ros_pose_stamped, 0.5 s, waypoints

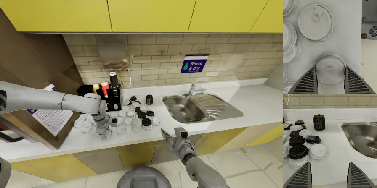R 376 -166 107, 85 4 -53, 5 -100 0, 88. L 395 299 25, 11 15 -98, -99 -6 -12, 68. Base. Camera 58 25 648, 81 0 -58, 0 -100 0
right_pose: {position: {x: 0.3763, y: -0.1656, z: 0.1070}, orientation: {x: -0.874, y: -0.021, z: -0.485, w: 0.009}}
right_gripper: {position: 0.0882}
left_pose: {position: {x: 0.3954, y: 0.2989, z: 0.0253}, orientation: {x: -0.727, y: 0.681, z: 0.011, w: 0.091}}
left_gripper: {position: 0.0677}
base: {forward: 0.0000, left: 0.0000, turn_left: 0.000}

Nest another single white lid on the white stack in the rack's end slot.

right_pose: {position: {x: 0.3763, y: -0.1657, z: 0.1070}, orientation: {x: -0.875, y: -0.021, z: -0.484, w: 0.010}}
right_gripper: {position: 0.0890}
left_pose: {position: {x: 0.3915, y: 0.2989, z: 0.0656}, orientation: {x: -0.726, y: 0.683, z: 0.014, w: 0.085}}
left_gripper: {position: 0.0632}
